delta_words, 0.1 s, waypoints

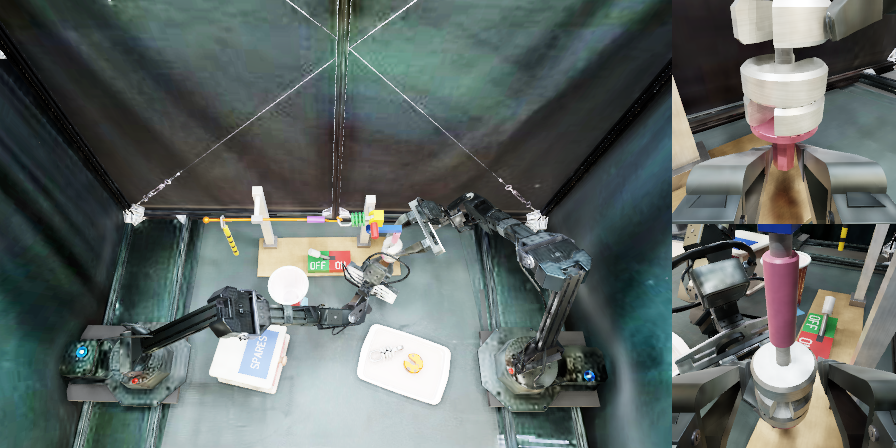R 171 1106 496, -86 37 -34, -37 -1 93, 49. L 163 1198 491, 55 21 81, 83 2 -56, 17. Camera 1242, 2 89 45, 100 -2 0

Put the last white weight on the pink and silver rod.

R left 1 down 15 near 1 tipaway 0 close 13 L right 1 near 2 tipaway 0 close 14
